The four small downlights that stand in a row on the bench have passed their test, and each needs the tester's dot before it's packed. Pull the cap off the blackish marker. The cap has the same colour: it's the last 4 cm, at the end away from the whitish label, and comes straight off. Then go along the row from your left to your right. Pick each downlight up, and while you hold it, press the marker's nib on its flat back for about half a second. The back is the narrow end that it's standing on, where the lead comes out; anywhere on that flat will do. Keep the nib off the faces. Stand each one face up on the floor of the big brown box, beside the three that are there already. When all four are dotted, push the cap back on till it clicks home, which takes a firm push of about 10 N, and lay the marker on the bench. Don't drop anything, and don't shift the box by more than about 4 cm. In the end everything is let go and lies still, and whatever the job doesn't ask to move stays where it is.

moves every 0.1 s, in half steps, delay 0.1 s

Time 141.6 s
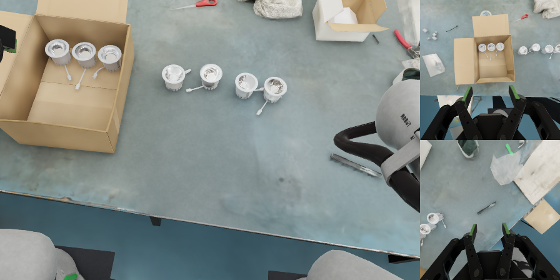C565 R617655328519597512559498419063e558553217 L417619346505588546600498493086e423574197

R546574513494554514500
R544576514495554516494
R542576514496554516500
R536578516499554517493
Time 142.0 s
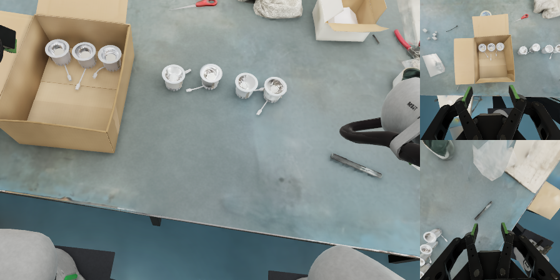C565 R622664327515599504539498408058e563549229 L417619346505588546600498493086e423574197

R534580515499554517500
R529580514499554519495
R527582515501554518500
R524582516503556518495
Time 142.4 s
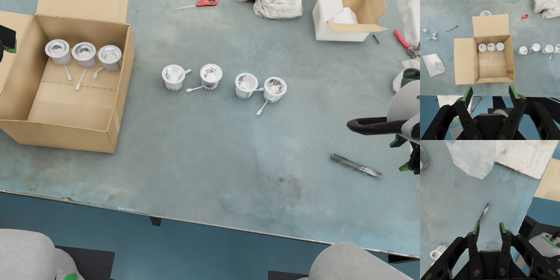C565 R627678327506600499511498401050e572547244 L417619346505588546600498493086e423574197

R523582514503554518500
R519560513504540513500
R517552514503536511500
R514546512505534509500
